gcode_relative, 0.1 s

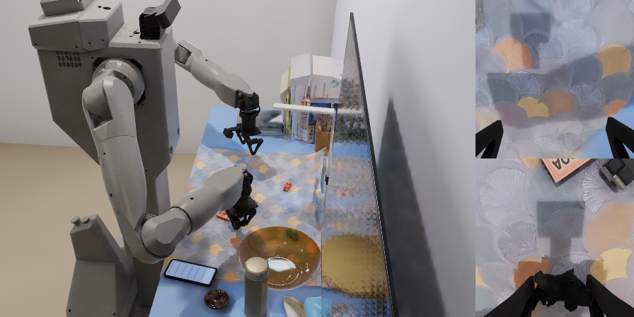R 377 -124 47, -1 1 -100, 83 56 -1, 45. L 375 289 105, 0 -1 -100, -48 88 -1, 89. Camera 497 -1544 1304, -7 82 -56, 100 9 0

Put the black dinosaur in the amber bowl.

T1 G91 G1 X3.2 Y-0.2 Z4.2 A0.0 B-0.2 C0.0 S0.0
